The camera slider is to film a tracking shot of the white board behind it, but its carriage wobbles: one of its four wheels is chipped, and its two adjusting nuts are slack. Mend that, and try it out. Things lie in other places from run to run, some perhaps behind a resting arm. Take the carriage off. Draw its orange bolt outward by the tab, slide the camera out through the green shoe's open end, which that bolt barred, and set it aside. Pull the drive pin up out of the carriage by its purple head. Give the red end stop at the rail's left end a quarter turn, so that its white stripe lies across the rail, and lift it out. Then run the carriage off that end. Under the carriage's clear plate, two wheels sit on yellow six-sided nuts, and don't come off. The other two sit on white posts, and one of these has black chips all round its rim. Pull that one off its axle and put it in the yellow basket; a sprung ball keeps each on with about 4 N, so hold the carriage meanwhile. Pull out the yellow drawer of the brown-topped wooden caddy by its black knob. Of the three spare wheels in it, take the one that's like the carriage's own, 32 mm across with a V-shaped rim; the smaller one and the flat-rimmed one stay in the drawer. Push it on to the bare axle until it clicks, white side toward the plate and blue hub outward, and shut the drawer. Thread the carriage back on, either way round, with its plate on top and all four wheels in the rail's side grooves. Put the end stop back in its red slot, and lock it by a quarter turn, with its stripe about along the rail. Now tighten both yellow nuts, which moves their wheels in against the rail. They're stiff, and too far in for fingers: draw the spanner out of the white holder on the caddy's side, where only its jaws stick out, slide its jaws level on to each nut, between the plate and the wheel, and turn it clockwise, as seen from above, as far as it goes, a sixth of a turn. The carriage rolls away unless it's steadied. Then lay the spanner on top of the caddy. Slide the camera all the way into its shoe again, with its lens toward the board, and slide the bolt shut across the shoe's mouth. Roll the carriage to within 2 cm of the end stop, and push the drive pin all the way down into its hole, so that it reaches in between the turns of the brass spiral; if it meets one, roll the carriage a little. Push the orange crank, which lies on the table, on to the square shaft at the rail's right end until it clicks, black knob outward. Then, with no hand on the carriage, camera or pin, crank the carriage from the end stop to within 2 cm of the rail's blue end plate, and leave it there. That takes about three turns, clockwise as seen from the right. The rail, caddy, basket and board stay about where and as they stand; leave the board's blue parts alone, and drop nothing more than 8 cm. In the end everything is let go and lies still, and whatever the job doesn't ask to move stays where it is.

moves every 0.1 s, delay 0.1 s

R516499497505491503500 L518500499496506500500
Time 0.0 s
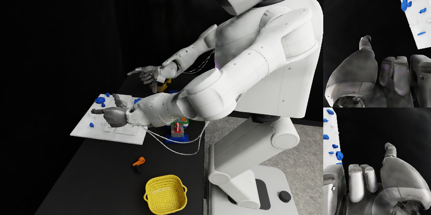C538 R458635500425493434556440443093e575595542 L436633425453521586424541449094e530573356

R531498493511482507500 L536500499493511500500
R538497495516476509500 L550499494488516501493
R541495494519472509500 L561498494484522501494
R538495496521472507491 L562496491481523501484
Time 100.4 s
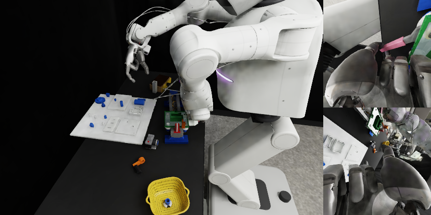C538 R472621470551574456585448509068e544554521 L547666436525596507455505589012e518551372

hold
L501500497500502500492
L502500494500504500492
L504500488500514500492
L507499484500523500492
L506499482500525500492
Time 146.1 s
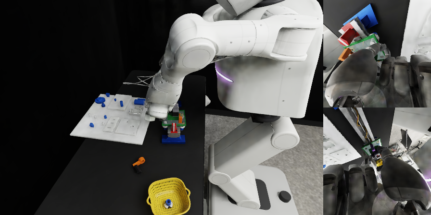C538 R513630470511597477591500541046e579570557 L497663435498600507467493594000e517546377

L504503497
L504503497
L504502497
L504502497
L504503497
L504503497
L504502497
L504502497
L504502497
L504503497
L504503497
L507502498
L510502498
L511502498
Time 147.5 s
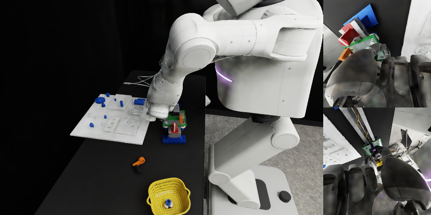C538 R513630470511597477591500541046e579570557 L498663435498600507467493594000e517546376

L511502498
L508502498
L505502498
L504502498
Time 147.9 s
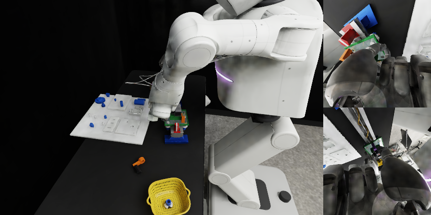C538 R513630470511597477591500541046e579570557 L500663435498600506467493594000e517545376

L505502498
L505502498
L504502498
L504502498
L504502498
L504502498
L505502498
L505502498
L504502498
L504502498
L504502498
L504502498
L494497496
L485493494499500500500
L476492476498498505500
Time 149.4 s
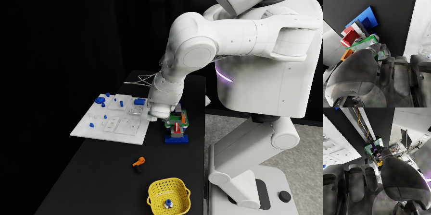C538 R513630470511597477591500541046e579570557 L498662434499600506468494595000e517545375

L473493457496497508500
L474498446496497509514
L476502441496497509508
L480506442495497507522
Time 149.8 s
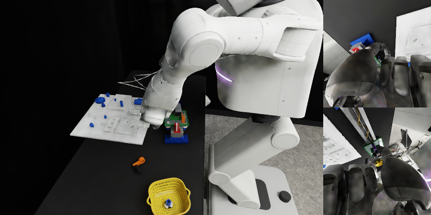C538 R513630470511597477591500541046e579570557 L487661415487599500465495594005e519542369

L482509444495498507519
L485514451495499506529
L488517456496499505522
L493518470497499504514
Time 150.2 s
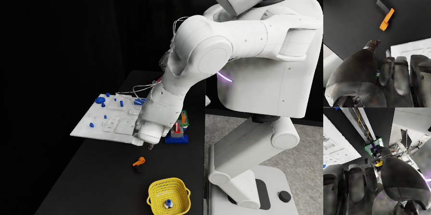C538 R513630470511597477591500541046e579570557 L479666390476597492463498593043e521545362

L497520481497499503506
L499512492e502511496
L501503499e502503495
L500500498
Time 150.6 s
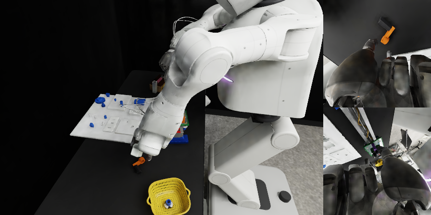C538 R513630470511597477591500541046e579570557 L478671385474596490462500593047e521549361

hold
hold
L497511498499494500489
L494522496499488500489
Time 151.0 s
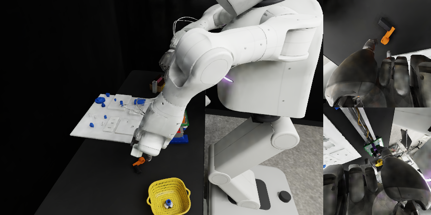C538 R513630470511597477591500541046e579570557 L477672385474596489460500592046e522551361

L497523498500489500495
L498520499500491500500
L499511499500495500464
L501503500500499500464
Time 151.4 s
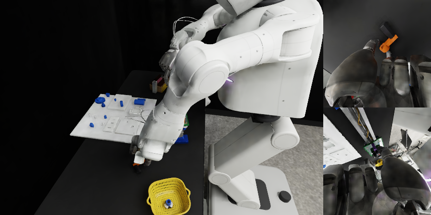C538 R513630470511597477591500541046e579570557 L476680384476596485447500585024e522558362

L500500500500500500495
hold
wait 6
L500490500
L500481500
